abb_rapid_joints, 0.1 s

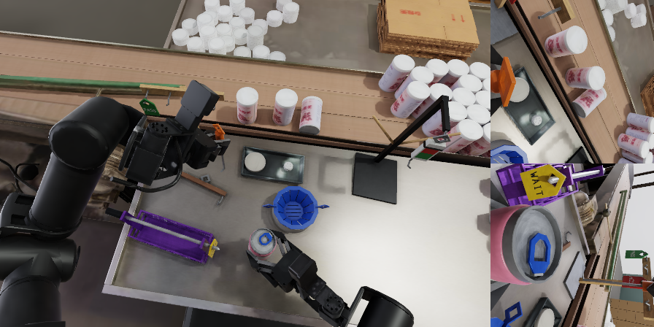R joints 8 -48 48 -132 -22 15 -8, 267 17 96, 56 75 -35, 80 -60 -1, 63. L joints -35 39 -15 -120 106 85 51, 455 138 248, 58 -39 -72, -56 -83 0, 18. Camera 156 37 785, 42 6 -90, 14 -99 0
T_ROB_R: MoveAbsJ [8.5,-47.5,48.2,-131.9,-21.9,15.4,-7.5], vmax, fine, tool0;
T_ROB_R: g_MoveTo 63.0;
T_ROB_L: MoveAbsJ [-35.4,39.0,-14.7,-120.3,106.1,84.9,51.4], vmax, fine, tool0;
T_ROB_L: g_MoveTo 18.0;

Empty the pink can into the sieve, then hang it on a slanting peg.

T_ROB_R: MoveAbsJ [2.8,-47.7,47.1,-129.8,-22.7,16.6,5.9], vmax, fine, tool0;
T_ROB_R: g_MoveTo 21.9;
T_ROB_L: MoveAbsJ [-39.6,42.6,-14.0,-124.3,98.6,89.1,31.4], vmax, fine, tool0;
T_ROB_L: g_MoveTo 0.0;
